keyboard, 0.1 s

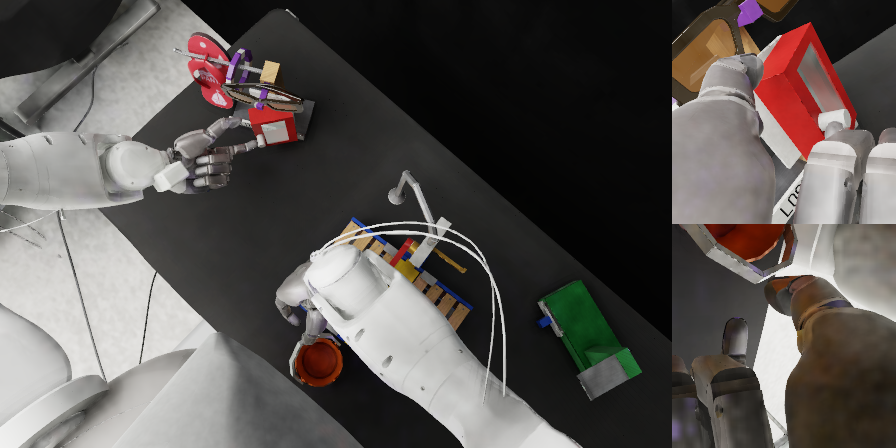R -59 876 6, 2 81 -58, 47 -52 -71, 25, tips -42 -82 195, -38 -113 194, -19 -80 96, 0 -82 92, 20 -87 81. L -167 860 349, 92 -16 37, 23 96 -18, 64, tips -51 65 200, -50 139 200, -17 78 100, 1 80 93, 21 83 84. Camera 998, 0 98 21, 100 0 0

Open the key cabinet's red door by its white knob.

R> z3 L> d5 s4 q1 l1 z3
